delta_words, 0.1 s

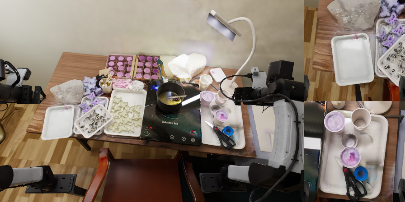R 402 615 402, 0 88 47, 100 0 0, 98. L -472 618 399, 0 88 48, 100 0 0, 98. Camera 916, 2 85 53, 100 -3 0

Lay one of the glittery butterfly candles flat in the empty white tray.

L right 32 down 42 away 37 tipnear 5 ccw 9 tipright 4 close 40
